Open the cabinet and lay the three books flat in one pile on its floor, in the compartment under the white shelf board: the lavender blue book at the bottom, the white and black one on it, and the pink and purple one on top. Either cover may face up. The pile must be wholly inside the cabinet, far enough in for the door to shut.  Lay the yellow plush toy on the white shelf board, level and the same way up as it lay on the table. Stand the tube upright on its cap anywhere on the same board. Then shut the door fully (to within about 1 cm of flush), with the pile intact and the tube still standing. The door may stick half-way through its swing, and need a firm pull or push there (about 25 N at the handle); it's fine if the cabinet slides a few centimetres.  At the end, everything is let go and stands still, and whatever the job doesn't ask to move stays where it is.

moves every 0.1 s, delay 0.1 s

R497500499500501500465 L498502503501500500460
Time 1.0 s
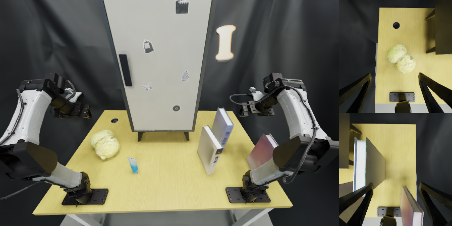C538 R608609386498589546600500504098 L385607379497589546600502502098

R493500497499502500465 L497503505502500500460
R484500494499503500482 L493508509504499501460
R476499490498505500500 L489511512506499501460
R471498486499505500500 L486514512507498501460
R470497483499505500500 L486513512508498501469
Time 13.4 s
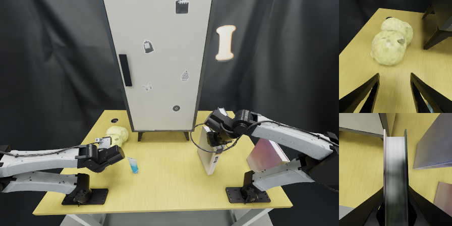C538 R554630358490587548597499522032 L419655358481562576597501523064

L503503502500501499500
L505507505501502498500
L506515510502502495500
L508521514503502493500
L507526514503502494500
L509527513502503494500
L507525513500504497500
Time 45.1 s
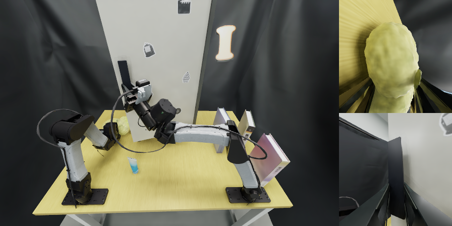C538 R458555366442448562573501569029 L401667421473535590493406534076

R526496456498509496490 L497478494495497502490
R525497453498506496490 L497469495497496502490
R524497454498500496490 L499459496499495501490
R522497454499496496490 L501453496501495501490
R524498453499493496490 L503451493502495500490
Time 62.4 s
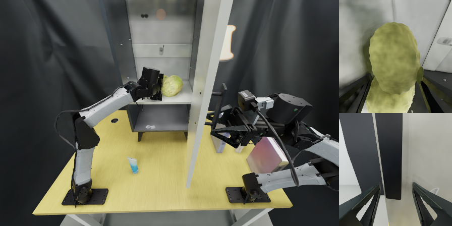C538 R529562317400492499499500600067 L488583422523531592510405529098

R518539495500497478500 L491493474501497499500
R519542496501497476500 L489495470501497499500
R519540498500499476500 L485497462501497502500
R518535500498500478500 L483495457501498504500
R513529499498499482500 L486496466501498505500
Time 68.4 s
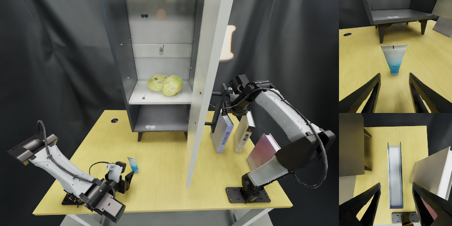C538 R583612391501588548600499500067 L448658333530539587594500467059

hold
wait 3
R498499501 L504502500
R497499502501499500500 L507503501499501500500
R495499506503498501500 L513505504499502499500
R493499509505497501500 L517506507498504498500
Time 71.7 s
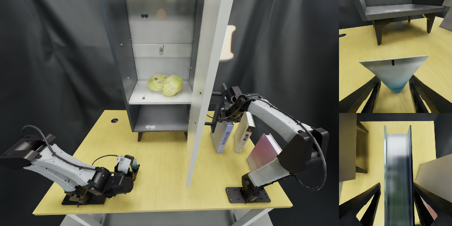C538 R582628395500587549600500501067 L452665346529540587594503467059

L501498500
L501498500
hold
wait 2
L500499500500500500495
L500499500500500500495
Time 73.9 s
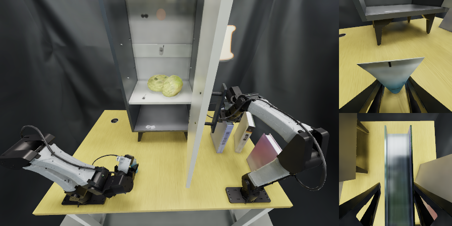C538 R582628395500587549600500502067 L452664346529541587594503467042

L501475501501501506500
L511465504500500503500
L516462508500499502500
L516463512500498503500
L516464514500498504500
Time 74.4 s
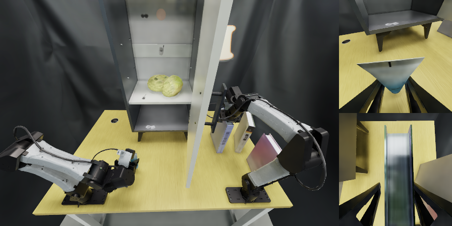C538 R582628395500587549600500502067 L455652348528541587595505468042

L516464515500499504500
L516465515499499505500
L515466515499499505500
L515465516499499505500
L513465517499500504500
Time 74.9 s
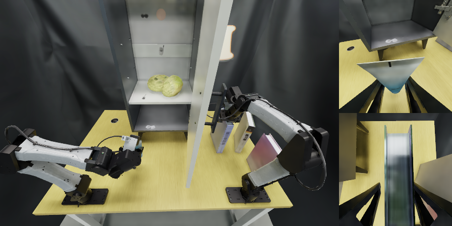C538 R582628395500587549600500502067 L462636354524541588596504472042

L512465517499500504500
L512466517499500504500
L512466517499500504500
L510466518499501504500
L509466518499501503500
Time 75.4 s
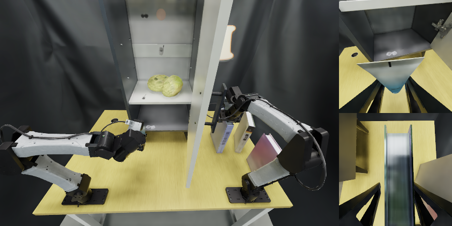C538 R582628395500587549600500502067 L466620361521542589597505475042

L508466518499501503500
L508467518
L507468518499501503500
L506469518
L506469518
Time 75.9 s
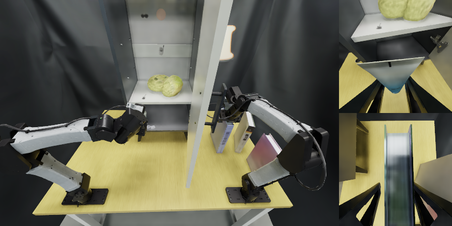C538 R582628395500587549600500502067 L468604369519542589597505477042

L505470519499502502500
L504470519
L504471519499502501500
L504472519
L504474520500502500500
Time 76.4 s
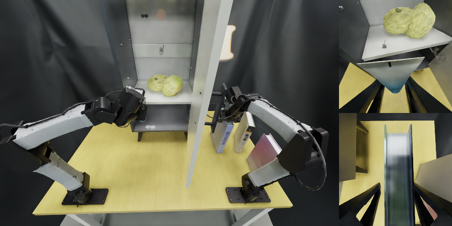C538 R582628395500587549600500502067 L468590377517542589598505479042

L504475521
L505476522
L506477524500503500500
L506479526500503499500
L507484530500502499500
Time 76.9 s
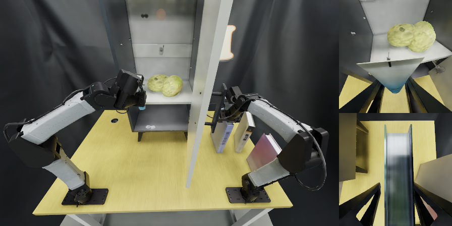C538 R582628395500587549600500502067 L467579386517541590598504480042

L509487534
L512491540500501498500
L513494543501501497500
L512496533501502497500
L511500529502502497500
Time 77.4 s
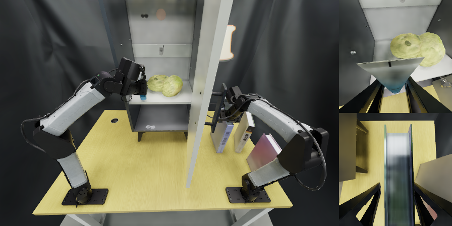C538 R582628395500587549600500502067 L467575400514542590599503483042

L511499527503502496500
L510497528504501495500
L510499526505500495500
L510500521505501495500
L510500516504501496500
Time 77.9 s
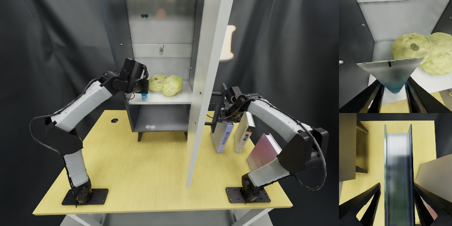C538 R582628395500587549600500502067 L467578409512543590599503485043

L509500513504501496500
L508501510503501497500
L508504508502502498500
L507505507
L506504506502502498500
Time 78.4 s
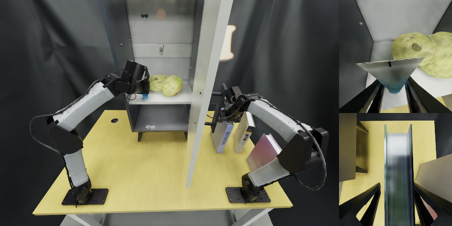C538 R582628395500587549600500502067 L467580411512542590599503486043

L505505504
L503507503
L504507503
L504507503
L504507503
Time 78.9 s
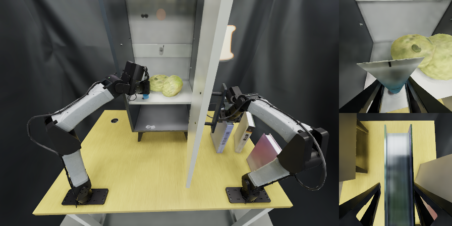C538 R582628395500587549600500502067 L468580411513540591599501485043

L504507503
L504507503
L504507503
L504507503
L503506502
L503507501
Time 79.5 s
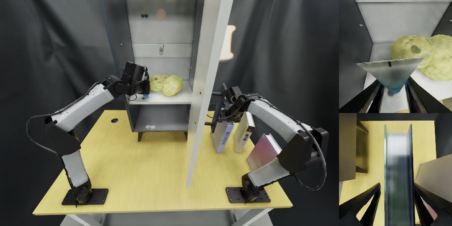C538 R582628395500587549600500502067 L468580412513539591599501485043

L502507501498501502500
L502506500
L502506500497500502500
L502506500
L502506500
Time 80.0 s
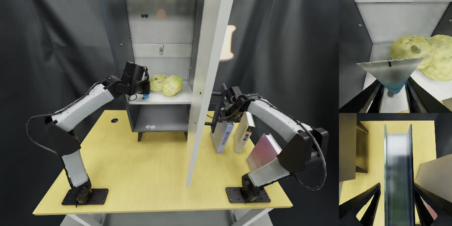C538 R582628395500587549600500502067 L468580412514539591599501485043

L501506500
L501506500
L501505500
L501505499
L501505499
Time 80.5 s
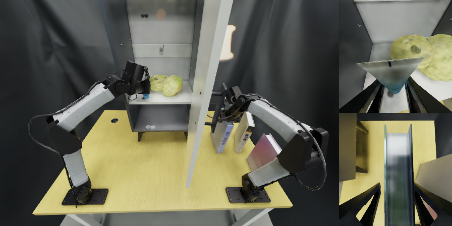C538 R582628395500587549600500502067 L468580412513540591599502485043

L501505499
L501505499
L500505500
L500505500
L500505500
L501504500
L500504500
L500504500
L500504500
L500504500
L500504500
L500504500
L500504500
L500503500
L500503500
R500500500500500500460 L500503500500501500516
R500500500500500500460 L501503500500501500516
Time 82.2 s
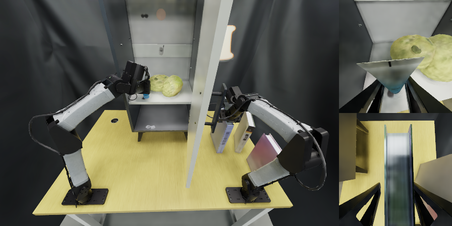C538 R582628395500587549600500502058 L468582412513541590599502485045

R500500500500500500460 L501497501502500499510
R499500500500499501465 L500472502508499493500
R499500500500499501465 L497461501511499491500
R499500500500499501465 L497460501511499491500
R499500498499500500490 L497464500510499492500
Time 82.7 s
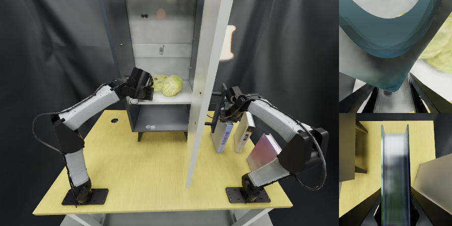C538 R582628395500587549600499501036 L469590412512549586598507483058

R500499497 L497470499508499494500
R500495492496499500490 L497481500505499496500
R500490487493498500490 L499494501
R494483475491494502490 L501504502
R489477463491490504490 L501507501
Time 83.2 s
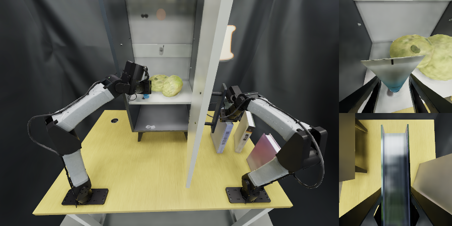C538 R582627395500589546600499501036 L468580412514540591599500484058

R490480467493491504490 L501507501
R488478463496489506490 L501508501
R484477458499487508490 L502507501
R480474450499485510490 L502507501
R481475459501487509490 L501507501
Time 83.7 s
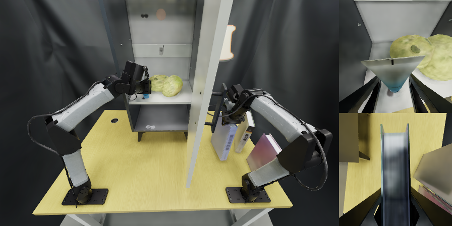C538 R580624381492594533599504512036 L468580412514540591599500484058

R481477462502487510490 L501507501
R480479465504487511490 L501507501
R478478462504486513490 L501507501
R480480470505488512490 L501507501
R478483467502487513490 L501506501
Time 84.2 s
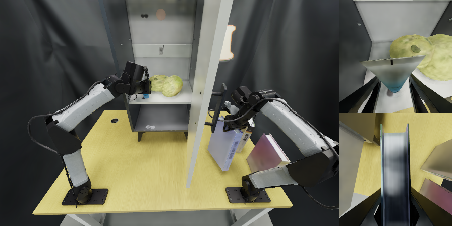C538 R575620368481594527596512523036 L468581412514540590599501484058

R476486465501486514490 L501504500
R474486464500485515490
R471486459498484518490
R469487456497484520490
R472489462497485519490
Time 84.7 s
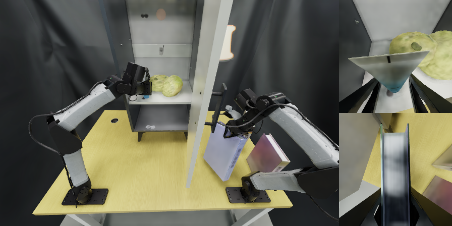C538 R570618355469593520591523535036 L469582412514542590599502484058

R471491459494485520490 L499499500
R471492457492484521490 L499499500501499500500
R472492463493486519490 L498499500
R472493459491485520490 L496498495501498500500
R472494455488484521490 L493496491501497499500
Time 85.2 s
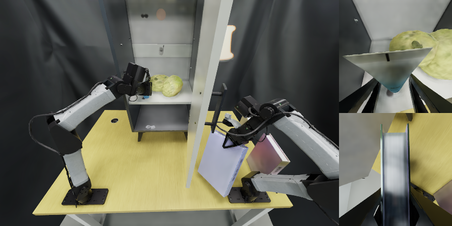C538 R565620342456590505581537545036 L468583412513542590599503484058

R475493462490486520490 L493493491501497499500
R475494458487485520490 L491489480502497498500
R475495455485483521490 L488485469502497497500
R474500452482479521490 L487483460503498496500
R475502452481478521490 L486480458503498496500
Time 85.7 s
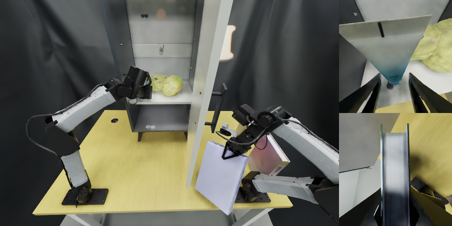C538 R561625330449585487571550550036 L468586407511544589599505485058

R477507459481477518490 L492481461504500495506
R479511464481477516490 L498484464504502494506
R483516470479478511490 L506493465503504495500
R500500500500500500490 L500500500500500500500
R500500500500500500490 L500500500500500500500
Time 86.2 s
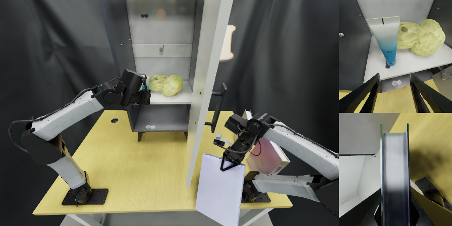C538 R557632323449580468557559557036 L469583392517542589598504480063

R499496498 L497498505
R499496499 L500497498
R500496498 L499496498
R500495498 L499496498
R500496498 L499496498
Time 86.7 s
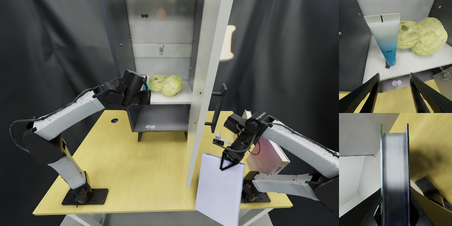C538 R557632323449580468558559556036 L468584394515543589598504481063

R500496497 L499496498
R501496497 L499496498
R501497498 L499496498
R500493498502499502490 L500496498
R498490498504498504490 L500497498
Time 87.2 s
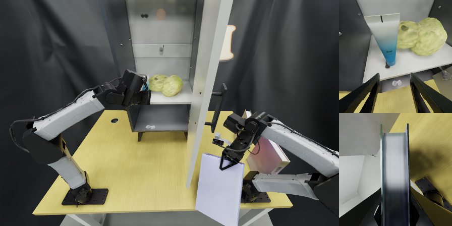C538 R557632323450580467557559557036 L468584394515543589598504481063

R496483494509494509490 L505498494501502498500
R494478490512489514490 L509499490502503497500
R491476485512483517490 L514503482502506497500
R488475481510479519490 L518505477502507497500
R486477478507476519490 L519508473502508497500
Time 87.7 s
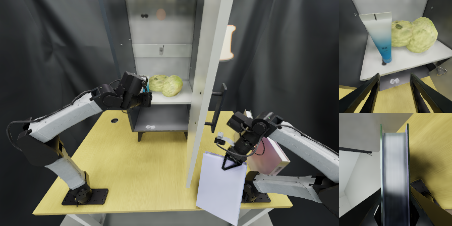C538 R558628322449582474545551573036 L472585387522542588597503474063

R486477475506475519490 L520509471502509497500
R485476474505474520490 L518510471503509497500
R485474473504474521490 L517509471503508496500
R486474472503474522490 L517509471503508496500
R486473471502473522490 L516510471503508496500
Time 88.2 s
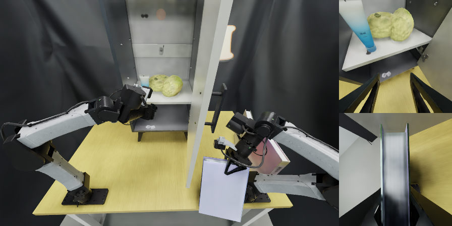C538 R557626317451581469518545588036 L478590374535541584592503461063

R486473469500472522490 L515511470503508496500
R486472469499472522490 L514512470503508496500
R485474469497472519490 L514511469503508496500
R484476470496473516490 L513511470503508496500
R482479470493475511490 L512512469503508495500
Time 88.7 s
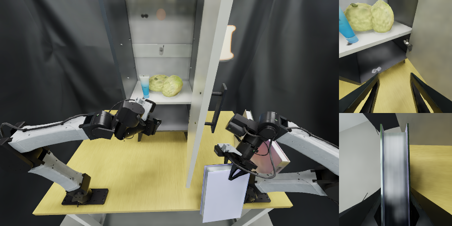C538 R556623310454580461484536592036 L484597359548540578585502447063

R480483471491478506490 L510512469503509495500
R480487471491481501490 L509513469502509495500
R482489471491484497490 L509512468502509495500
R488490470493487496490 L509513468503509495500
R492490471495490495490 L508514467503510496500
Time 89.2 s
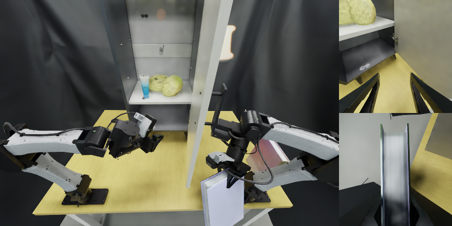C538 R550624302473581448460540583036 L487604344561537570575501434063

R499489469497491496490 L507515467503510496500
R502487468497492497490 L506513467502510495500
R504485467498492498490 L505514466502510494500
R504484467498492498490 L504514466502510494500
R499486470499495499490 L503515466502511494500
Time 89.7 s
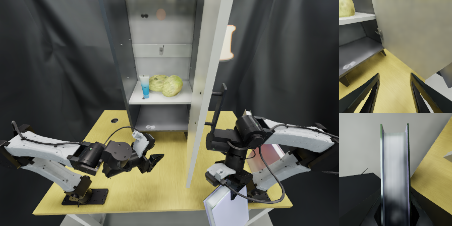C538 R550623292487585449448538577036 L489613328574535558562500421063

R494488472501498500490 L502514466502511494500
R482489477504504503490 L501513465502512494500
R471488481507509506490 L501513463502512493500
R461485487507515511490 L501512462501513492500
R455483493508519514490 L500512462501513492500
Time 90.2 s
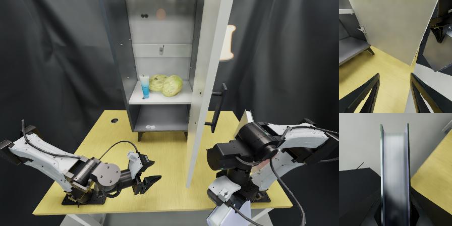C538 R548621284492591459445530578036 L488622312585531543545500411063

R464483496504517513490 L502505475500509493500
R465483499503519514490 L502504474500510493500
R465483500503521515490 L502505469500512492500
R470483498502517514490 L501506472500511494500
R465482498502520516490 L502507470500512495500
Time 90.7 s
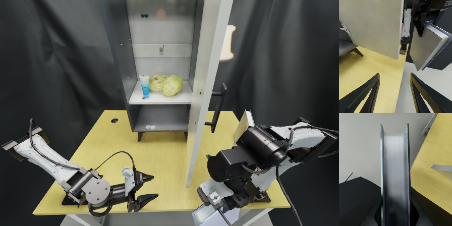C538 R539620284478594475458514590036 L486627300592525529530499405063

R460481498502522517490 L504506469500513494500
R464481498500518517490 L504507474500511495500
R460480498500519518490 L505510474501511496500
R459479498500519519490 L506506476501510496500
R462479497500518519490 L505505477501510496500
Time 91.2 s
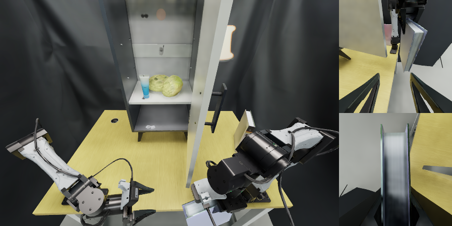C538 R532620285469594488475504597036 L486631290596521516517499401063

R463479496499516518490 L505507480501508497500
R466478496498513518490 L504508485501507498500
R468478496498511517490 L504510487501506499500
R470478496498509517490 L503510489501505500500
R472478496498508517490 L503508490501504500500
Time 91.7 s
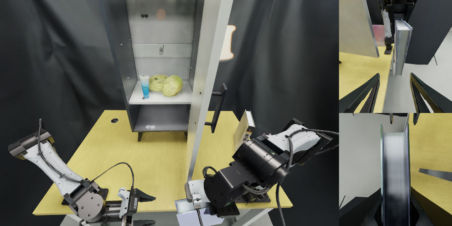C538 R527621285464593496487499599036 L487633284598519508508500400063

R474478495498506516490 L503509492501503500500
R475478495497505516490 L502511494502502501500
R475478494497505515490 L502513495502502502500
R476478495497504515490 L501511496502502502500
R477478495498504515490 L501509497
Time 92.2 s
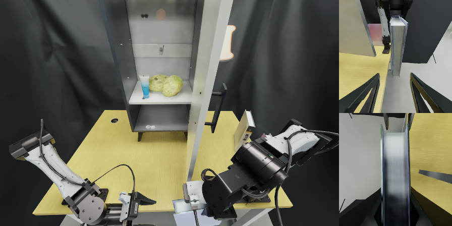C538 R525621284463593498490498599036 L487635282598520506506501400063

R479478496498504515490 L501507497
R479478496497503515490 L502507497
R479477496497503515490 L502506497
R479477497497503515490 L502506497
R480479497497503514490 L501505498
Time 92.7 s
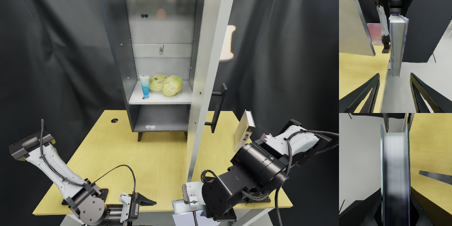C538 R524621284462592499491498600036 L488637282598520506505502400063

R483482497497503512490 L500503499
R488487497497502509490
R492490497498501507490
R496493498498500504490
R498494499499499503490
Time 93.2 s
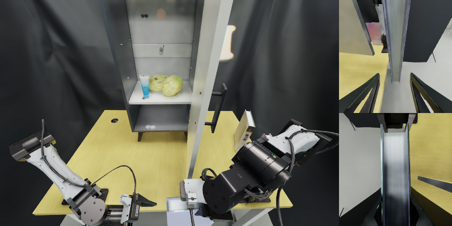C538 R519617283453588499494498600036 L488637282598520505504502400063

R500495500
R501496500
R500498500
hold
hold
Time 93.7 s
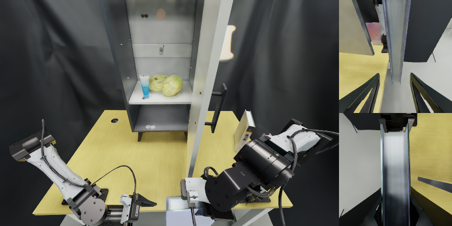C538 R519616283452587498494499600036 L488637282598520505504502400063

hold
L504499499
L509499498
L519498498500501501500
L526493498
L525487499497500498500
L522486500497499498500
